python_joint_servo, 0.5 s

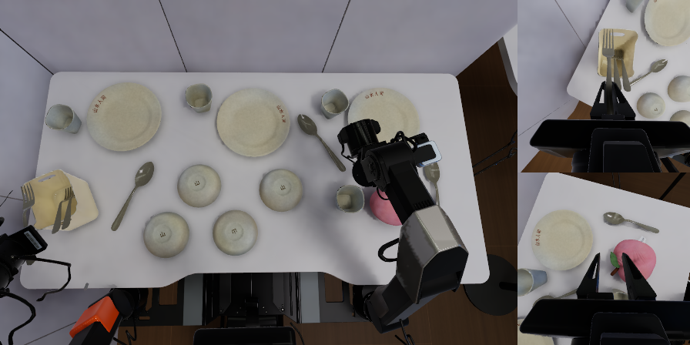R joints 17 114 -97 72 -42 88, 334 -347 139, 22 -67 -71, -95 -31 0, 34. L joints 34 71 -76 61 -2 5, 175 446 193, 48 26 -84, 48 -88 0, 12. Camera 152 -2 850, 23 -2 -97, 1 -100 2
right.servo_j([0.295, 1.988, -1.689, 1.252, -0.739, 1.529])
right.gripper.move(0.034)
left.servo_j([0.595, 1.244, -1.318, 1.056, -0.027, 0.089])
left.gripper.move(0.012)

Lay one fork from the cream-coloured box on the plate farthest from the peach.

left.servo_j([0.369, 1.318, -1.274, 0.852, 0.018, -0.001])
left.gripper.move(0.000)
